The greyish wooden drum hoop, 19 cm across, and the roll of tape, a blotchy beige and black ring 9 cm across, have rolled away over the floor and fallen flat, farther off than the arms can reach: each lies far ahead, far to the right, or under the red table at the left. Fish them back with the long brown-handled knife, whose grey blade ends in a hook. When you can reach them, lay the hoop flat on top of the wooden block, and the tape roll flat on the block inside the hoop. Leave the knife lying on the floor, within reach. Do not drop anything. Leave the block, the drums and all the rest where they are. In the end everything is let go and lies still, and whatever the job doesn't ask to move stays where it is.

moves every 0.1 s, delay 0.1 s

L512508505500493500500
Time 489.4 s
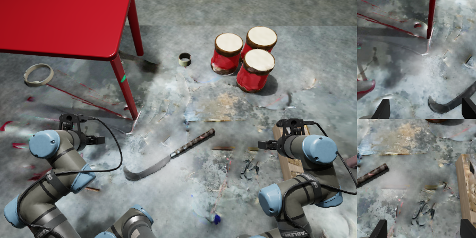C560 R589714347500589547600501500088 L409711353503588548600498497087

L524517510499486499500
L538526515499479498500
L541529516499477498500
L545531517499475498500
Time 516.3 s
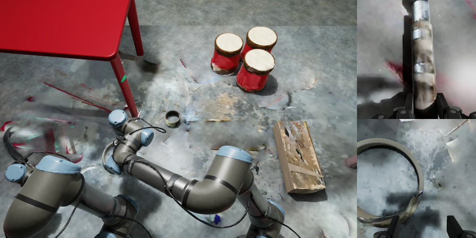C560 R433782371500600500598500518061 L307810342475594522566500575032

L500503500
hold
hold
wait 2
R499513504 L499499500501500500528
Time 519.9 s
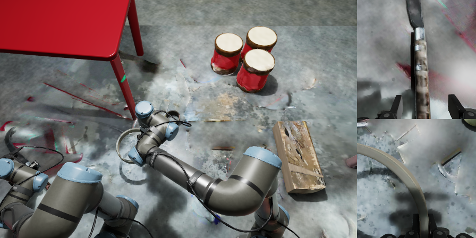C560 R465776377501600500598499518013 L309786340475594523567499575060

R576499500
R577500500
R576499499
R576500499
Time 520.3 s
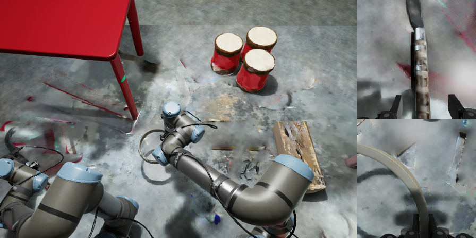C560 R493776376501600500598499518013 L309786340475594523567499575060

R576500499
R577500500501501501490
R577500499
R576500499
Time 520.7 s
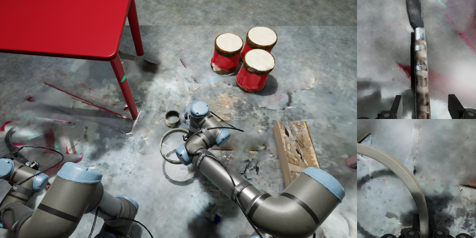C560 R521776376500600500599500517013 L309786340475594523567499575060

R576500499
R576500499
R577500499
R577500499
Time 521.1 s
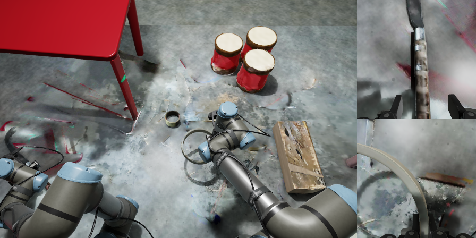C560 R548776375500600500599500517013 L309786340475594523567499575060

R577500499
R577500499500501499490
R577501498
R577501498
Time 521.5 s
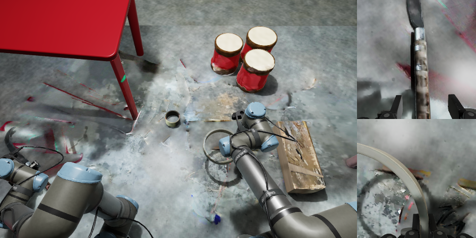C560 R576776374500600500599500516013 L309786340475594523567499575060

R577500499
R577500500
R576500500
R576501499
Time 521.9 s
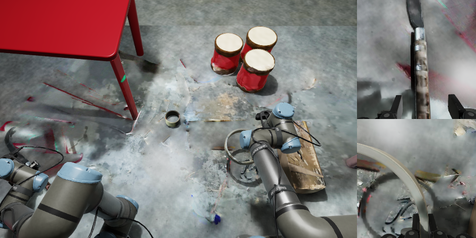C560 R604775373500600501599500516013 L309786340475594523567499575060

R577501499
R577501499500501500490
R577501499
R577501499
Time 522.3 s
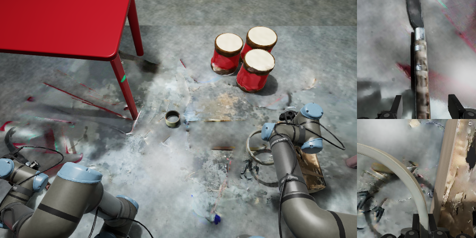C560 R632775373500600501599500515013 L309786340475594523567499575060

R578501499
R577501499
R576501499
R566510499
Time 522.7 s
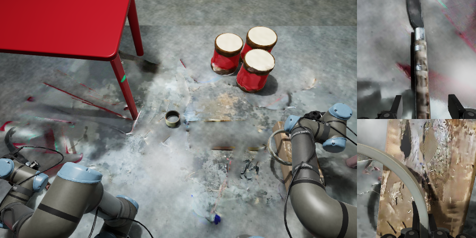C560 R660775372500600501599500515013 L309786340475594523567499575060

R557519500
R531528500
R514529501
R500524500
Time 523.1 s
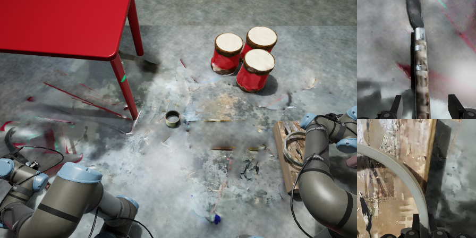C560 R678782372500600501599499515013 L309786340475594523567499575060

R500519500
R500510500
R500506500
R500502500
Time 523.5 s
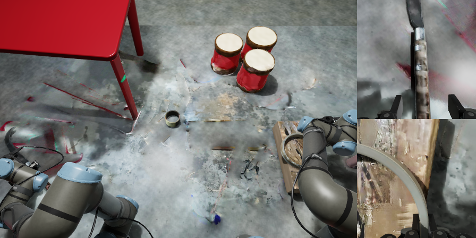C560 R678787372500600501599499515013 L309786340475594523567499575060

R500502500
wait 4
R500500500500501500528
R500500500500501500528
R499500500500501500528
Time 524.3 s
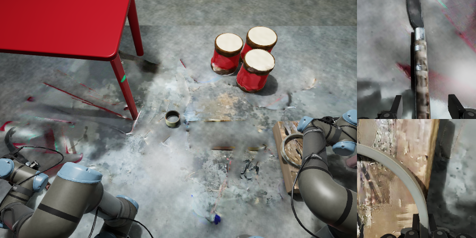C560 R678787372500600501599499515018 L309786340475594523567499575060

R499500500500500500517
R500499500500500500505
hold
R500483500
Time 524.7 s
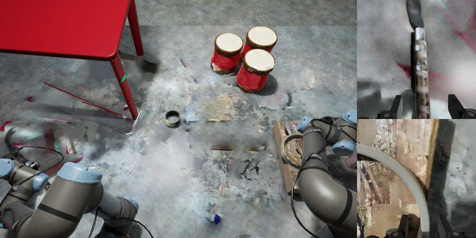C560 R677788372500600500599500514040 L309786340475594523567499575060

R500468500
R497446501
R494436503
R471445510
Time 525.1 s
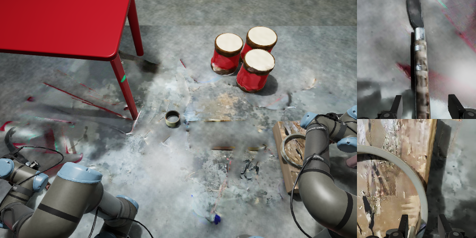C560 R677776371500600500599500514040 L309786340475594523567499575060

R451461516
R433483520
R431493520
R429500520
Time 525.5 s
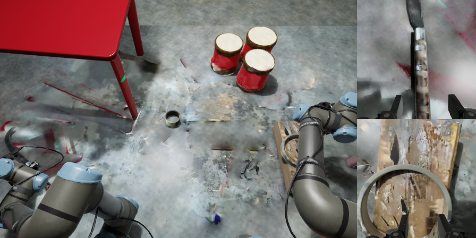C560 R659764377501600500599499514040 L309786340475594523567499575060

R429500521
R429500521
R428500521
R429501520
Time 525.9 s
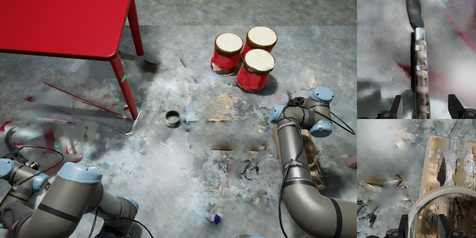C560 R634765385501600500599499514040 L309786340475594523567499575060

R429502520
R429503520
R428504521
R429506521
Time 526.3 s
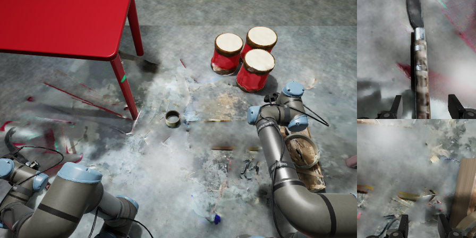C560 R608766393501600500599499514040 L309786340475594523567499575060

R429508521
R430508522
R429509521
R430511521
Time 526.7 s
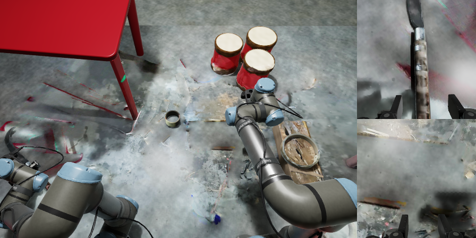C560 R582769401501600500599499514040 L309786340475594523567499575060

R429511521
R430513522
R430513521
R430515521
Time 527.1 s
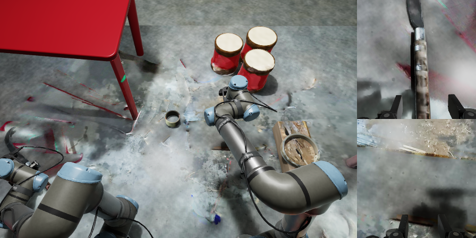C560 R557774408501600500599499514040 L309786340475594523567499575060

R430515521
R430516521
R431516521
R431516521
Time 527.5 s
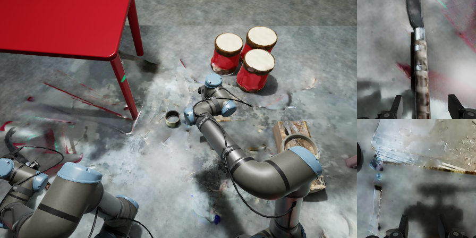C560 R532780416501600500599499514040 L309786340475594523567499575060

R430516521
R437515518
R442514516
R458510512
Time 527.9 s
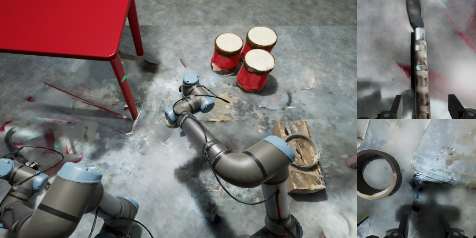C560 R508786424501600501599499514040 L309786340475594523567499575060

R467507509
R485503505
R493500502
hold
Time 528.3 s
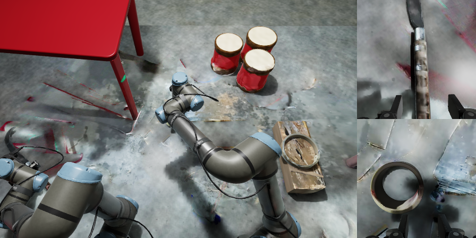C560 R497788427501600501599499514040 L309786340475594523567499575060

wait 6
R498510510
R496520519
R496532522
R497536517
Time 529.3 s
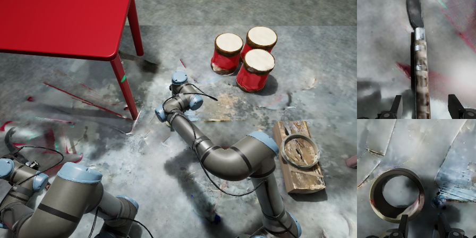C560 R497792431500600501599500514040 L309786340475594523567499575060

R499536509
R499534505
R501530500
R501528499
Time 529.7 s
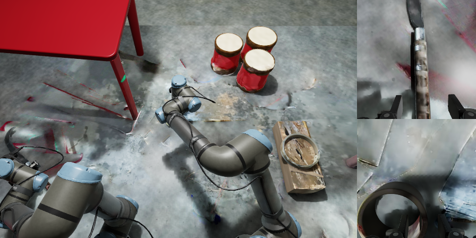C560 R496804435500600501599500514040 L309786340475594523567499575060

R501518499499500500460
R500509499499500500460
R500503499499500500462
R500502500500500500478
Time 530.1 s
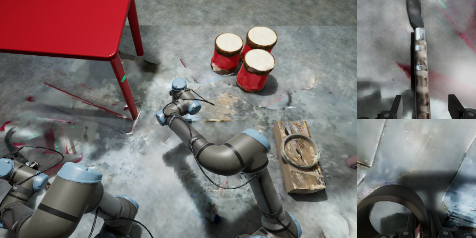C560 R496809434500600500599500514017 L309786340475594523567499575060

R500502500500500500489
R500502500500500500489
R501502499500500500489
R501502499
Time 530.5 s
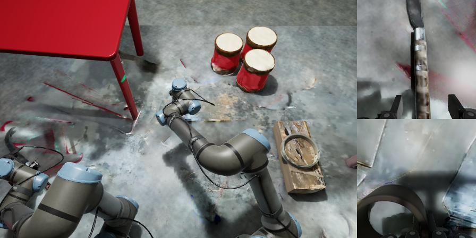C560 R496809435500600500599500514011 L309786340475594523567499575060

R501502499
hold
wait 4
R503486498
R506471497
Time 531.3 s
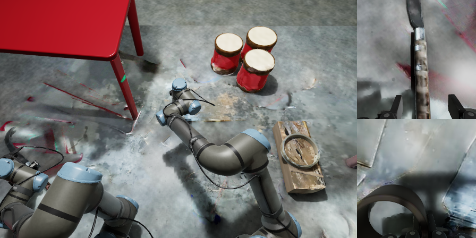C560 R496809435500600501599500514011 L309786340475594523567499575060

R509449497
R510437497
R517430494
R523430492
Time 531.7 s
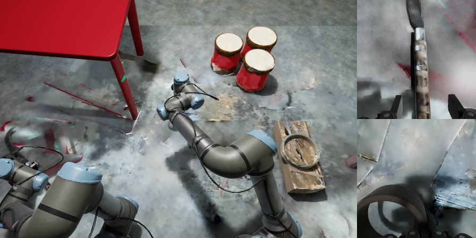C560 R500791433500600500599500514011 L309786340475594523567499575060

R537440487
R547448483
R560468477
R565479476
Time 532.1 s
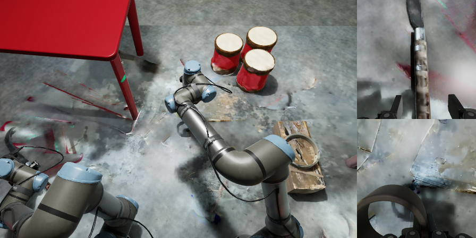C560 R513770428500600500599500514011 L309786340475594523567499575060

R569493475
R569496475
R570500474
R570499474
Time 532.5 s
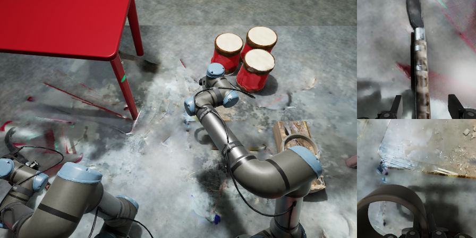C560 R538767418500600500599500514011 L309786340475594523567499575060

R570499475
R569499475
R569500475
R570500474
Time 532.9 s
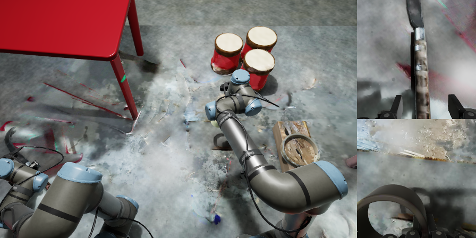C560 R563767409500600500599500514011 L309786340475594523567499575060

R570500474
R570500474
R569500474
R570500474
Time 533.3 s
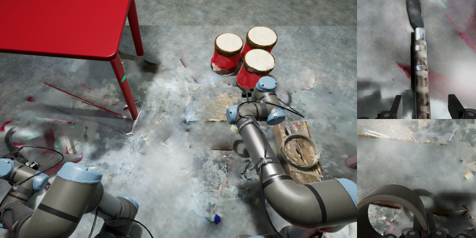C560 R589767399500600500599500514011 L309786340475594523567499575060

R570499474
R570500475
R569500475
R569500474
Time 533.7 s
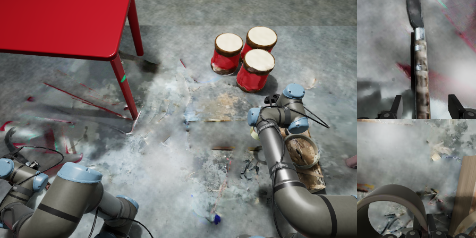C560 R614767389500600500599500514011 L309786340475594523567499575060

R569499474
R570500473
R570500474
R570501475
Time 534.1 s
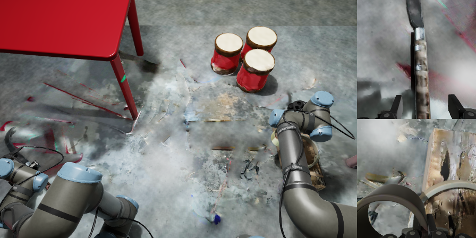C560 R639766379500600501599500514011 L309786340475594523567499575060

R565507477
R561513478
R539527486
R521537493
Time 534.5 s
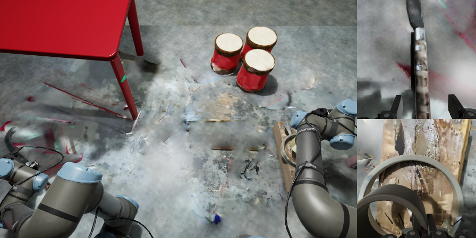C560 R662769371500600501599500514011 L309786340475594523567499575060

R504539499
R502534499
R500523500
R500519499
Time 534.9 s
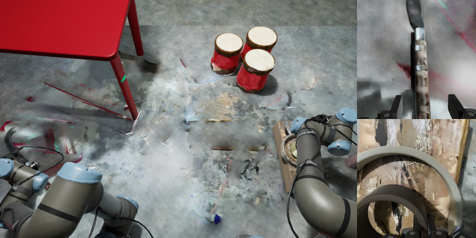C560 R665781370500600501599500514011 L309786340475594523567499575060

R500509500
R500505499
hold
hold
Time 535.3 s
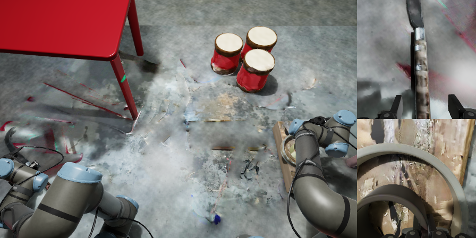C560 R665784370500600501599500514011 L309786340475594523567499575060

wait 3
R500501500499499500519
R500501500499499500519
R500500501500500500519
R500499502501500500510
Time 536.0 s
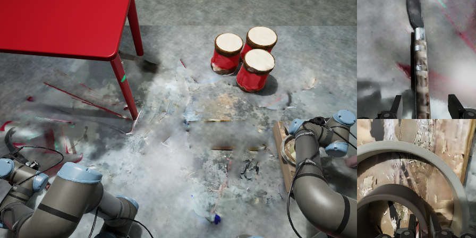C560 R665785369500600500599500515025 L309786340475594523567499575060

hold
R499499500
R499482500
R499465500
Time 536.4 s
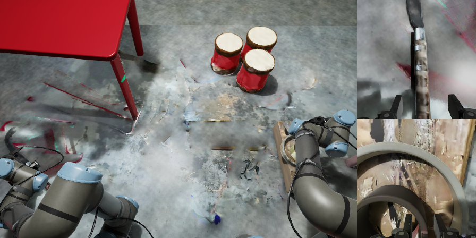C560 R665785370500600500599500515030 L309786340475594523567499575060

R499440500
R497430497
R492428490
R488435484
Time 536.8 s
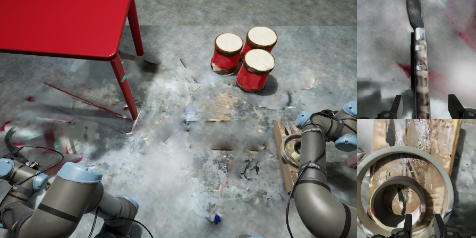C560 R665765368500600500599500515030 L309786340475594523567499575060

R486452483
R488464486
R493483493
R497491498
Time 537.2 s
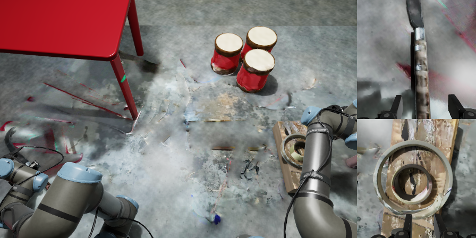C560 R661749362500600500599500515030 L309786340475594523567499575060

R499497501
R499498501
R499498501
hold
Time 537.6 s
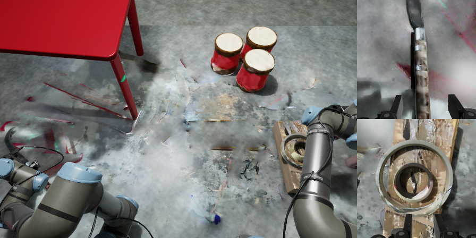C560 R660748362500600500599500515030 L309786340475594523567499575060

hold
hold
hold
hold
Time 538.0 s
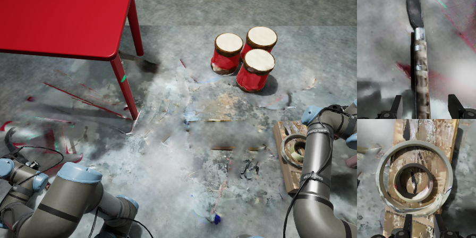C560 R660748362500600500599500515030 L309786340475594523567499575060

hold
hold
hold
hold
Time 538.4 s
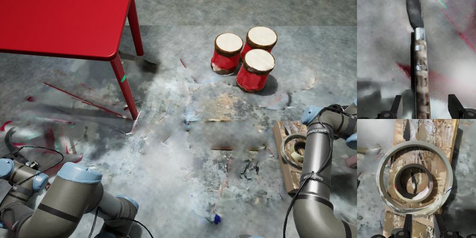C560 R660747362500600500599500515030 L309786340475594523567499575060

done
